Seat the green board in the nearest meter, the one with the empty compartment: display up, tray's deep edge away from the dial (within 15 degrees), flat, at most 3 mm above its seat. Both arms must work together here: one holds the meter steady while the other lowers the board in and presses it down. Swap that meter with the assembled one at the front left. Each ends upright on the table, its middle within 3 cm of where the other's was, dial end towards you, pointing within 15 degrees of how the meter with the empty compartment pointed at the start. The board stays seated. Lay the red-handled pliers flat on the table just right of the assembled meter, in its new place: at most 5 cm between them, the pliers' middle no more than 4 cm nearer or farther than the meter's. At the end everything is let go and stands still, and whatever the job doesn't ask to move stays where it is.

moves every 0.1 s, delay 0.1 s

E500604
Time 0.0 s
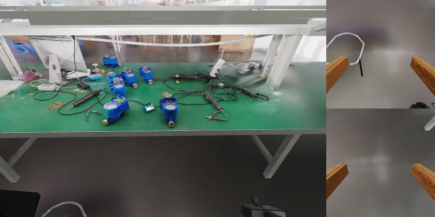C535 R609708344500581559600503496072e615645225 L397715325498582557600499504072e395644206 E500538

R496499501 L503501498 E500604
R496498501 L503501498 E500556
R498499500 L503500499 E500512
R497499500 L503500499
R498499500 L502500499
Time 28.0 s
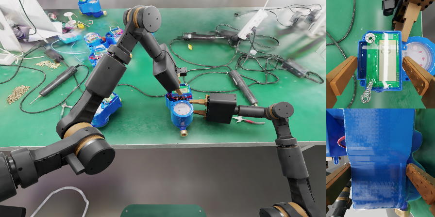C556 R526626340404517523516599495059e597635249 L515611351548588499504496400052e449580288 E500555

L500503504
L499503500
L500505499
L500507500
L500508500
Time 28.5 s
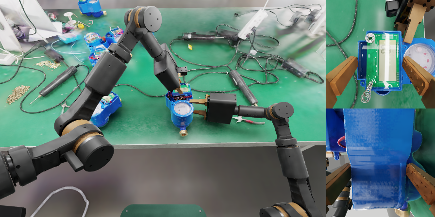C556 R526626340404516523515599494059e597635249 L516612352549587499504496400052e449580289 E500555

L500508500
L500510500
L500512500
L500510499
L499507499
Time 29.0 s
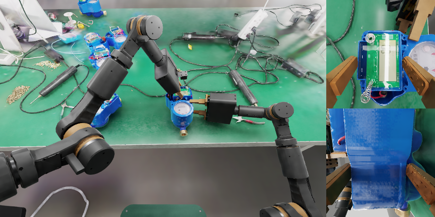C556 R526626339404516523516599496059e597635249 L516617351549587498504495400052e448582288 E500555

L500500500500500500490 B500500500
L500500500
L499503502
hold
hold
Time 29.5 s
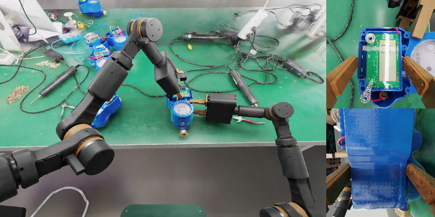C556 R526626340404516523516599495059e597635249 L516618351549587498504495400052e448583288 E500555

hold
L499500500502501501514
L499499501502501501510
L500499500
L500497499
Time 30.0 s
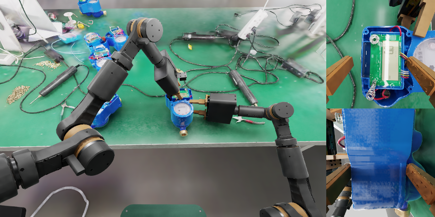C556 R526626339404516523516599496059e597635249 L515618352548588499504497400061e448583288 E500555

L500495499
L500493500
L501494499501501500478
L501496498501501500478
L502499497500500501470
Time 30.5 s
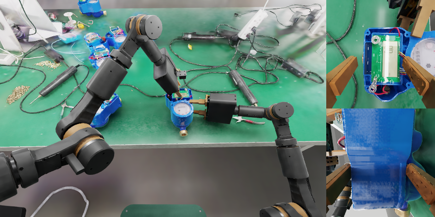C556 R526626339404516523516599496059e597635249 L515616352548588500504498400043e448582288 E500555

L502500497500500501479
L501501498501500500488
L500504499
L500505500
L500504500
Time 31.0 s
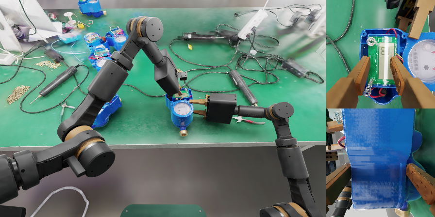C556 R526626339404516523516599496059e597635249 L516617351548588500504497400023e449583287 E500555

L500503500
L500502500
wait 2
L500496500
L499492500
L499489501500500500507
